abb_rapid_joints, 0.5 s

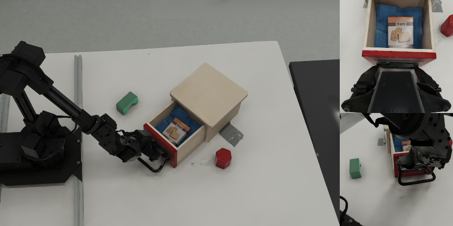R joints -25 -3 50 58 41 -113, 262 -24 83, 44 39 -81, 68 -74 1, 55. Camera 274 -539 1043, 4 53 -84, 100 -7 0
MoveAbsJ [-24.5,-2.7,49.6,58.5,41.1,-112.7], vmax, fine, tool0;
g_MoveTo 55.0;

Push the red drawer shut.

MoveAbsJ [-10.3,3.3,40.9,59.2,33.5,-100.3], vmax, fine, tool0;
g_MoveTo 56.0;
